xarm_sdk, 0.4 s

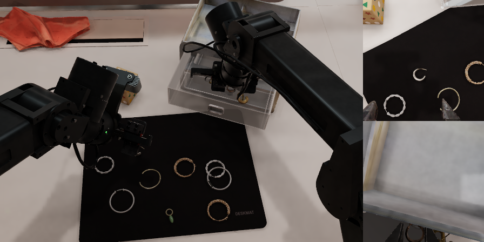R 507 -125 103, 41 -4 -91, -11 -99 -1, 16. L 378 101 134, 49 -20 -85, -38 -92 0, 59. Camera 0 -13 713, 56 -1 -83, -2 -100 -1
right.set_servo_cartesian([507.4, -125.1, 102.8, -179.7, -24.6, -6.3])
right.set_gripper_position(158)
left.set_servo_cartesian([378.1, 100.5, 134.3, -179.9, -32.1, -22.5])
left.set_gripper_position(573)

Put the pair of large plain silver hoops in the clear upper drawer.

right.set_servo_cartesian([494.3, -125.1, 122.4, -180.1, -25.2, -5.7])
right.set_gripper_position(304)
left.set_servo_cartesian([332.4, 121.8, 99.2, -179.7, -29.3, -23.6])
left.set_gripper_position(581)
